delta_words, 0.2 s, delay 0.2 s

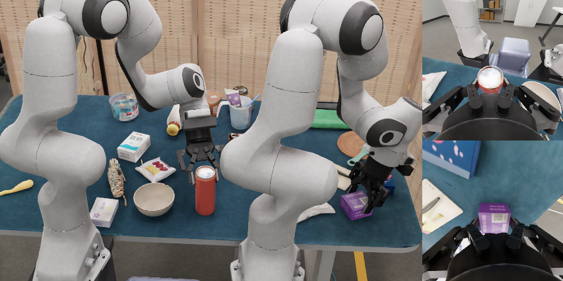R 423 1052 1095, -29 95 -11, 33 0 -94, 72. L -18 973 1102, 15 64 -76, -98 0 -20, 58. Camera 1088, 0 61 80, 100 0 0

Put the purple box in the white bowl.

R right 0 tipaway 0 close 54 L left 2 up 1 tipaway 0 open 27
